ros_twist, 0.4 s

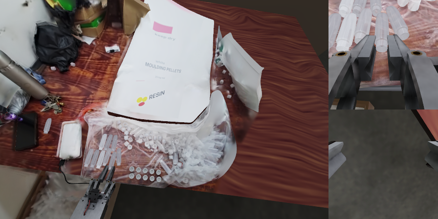R 312 -482 148, 29 -4 -96, 60 -77 21, 83. L 590 24 21, 82 -16 -54, -19 -98 0, 13. Camera 527 -132 651, 46 -12 -88, -8 -99 9

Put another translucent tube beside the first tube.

right_twist: {linear: {x: 0.000, y: 0.000, z: 0.000}, angular: {x: 0.00, y: 0.00, z: 0.00}}
right_gripper: {position: 0.083}
left_twist: {linear: {x: -0.021, y: 0.013, z: 0.069}, angular: {x: 0.00, y: 0.00, z: 0.00}}
left_gripper: {position: 0.007}
